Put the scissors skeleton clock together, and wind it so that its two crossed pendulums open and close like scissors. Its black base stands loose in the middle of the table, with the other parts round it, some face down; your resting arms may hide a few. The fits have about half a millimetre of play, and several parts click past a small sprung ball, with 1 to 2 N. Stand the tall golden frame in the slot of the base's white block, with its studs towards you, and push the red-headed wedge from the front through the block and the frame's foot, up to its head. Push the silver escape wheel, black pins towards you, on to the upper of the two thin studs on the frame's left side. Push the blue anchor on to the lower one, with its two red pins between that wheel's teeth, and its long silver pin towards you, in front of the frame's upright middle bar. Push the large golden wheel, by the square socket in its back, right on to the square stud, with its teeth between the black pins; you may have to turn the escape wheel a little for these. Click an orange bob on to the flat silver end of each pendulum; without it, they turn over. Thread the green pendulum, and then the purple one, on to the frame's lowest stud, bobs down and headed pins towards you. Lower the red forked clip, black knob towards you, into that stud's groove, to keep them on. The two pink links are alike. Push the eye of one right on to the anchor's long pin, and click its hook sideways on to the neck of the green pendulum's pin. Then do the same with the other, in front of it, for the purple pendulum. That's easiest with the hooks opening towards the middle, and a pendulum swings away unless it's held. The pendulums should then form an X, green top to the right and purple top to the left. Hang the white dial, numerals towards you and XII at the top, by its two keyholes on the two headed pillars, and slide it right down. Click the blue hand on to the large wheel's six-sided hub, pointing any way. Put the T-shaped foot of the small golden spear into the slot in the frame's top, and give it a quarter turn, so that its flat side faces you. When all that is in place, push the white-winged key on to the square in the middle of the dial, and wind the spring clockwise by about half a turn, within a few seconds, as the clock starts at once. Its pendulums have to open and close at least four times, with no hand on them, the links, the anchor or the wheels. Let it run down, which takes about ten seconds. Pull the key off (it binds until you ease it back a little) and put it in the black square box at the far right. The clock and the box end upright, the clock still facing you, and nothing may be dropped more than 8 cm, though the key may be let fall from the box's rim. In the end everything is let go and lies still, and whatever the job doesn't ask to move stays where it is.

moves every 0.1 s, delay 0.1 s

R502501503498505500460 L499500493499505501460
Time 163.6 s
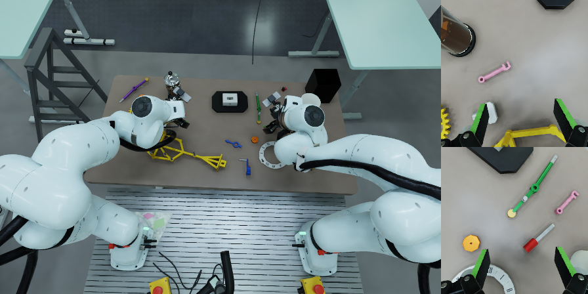C564 R560743401482586548575481563089e608631280 L455744405517588545582513444089e403631285

R505502506495509501460 L498500487498510502460
R507502511492515501460 L496499479497518502460
R507502513490520501460 L495499476496523503460
R508503513488524501460 L495500474494527503460
R507503513487525501470 L496499475494529504470
